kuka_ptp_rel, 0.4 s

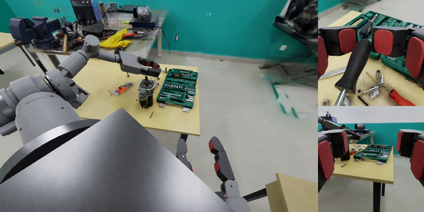R joints 102 -72 -11 108 -86 -51 -86, 380 113 206, 66 75 3, 75 -66 -1, 106. L joints -92 -38 69 -74 -101 61 63, 713 633 117, 80 -41 -44, -47 -88 -3, 2. Torso joints 461. Base. Head 46 48. Camera 118 44 675, 47 48 -75, 71 -70 0

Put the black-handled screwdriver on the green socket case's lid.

R: GRIP(105.4)
L: PTP_REL {A1 -5.69, A2 0.14, A3 6.55, A4 2.10, A5 0.72, A6 -0.85, A7 -0.24}
L: GRIP(0.0)
